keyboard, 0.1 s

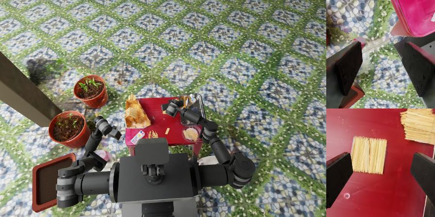R 59 1197 712, -9 91 41, 97 -1 23, 65. L -354 1164 452, 3 100 7, 89 0 -45, 44. Camera 1266, 0 86 51, 100 0 0

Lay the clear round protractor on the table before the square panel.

R> d31 f3 w2 e2 x1
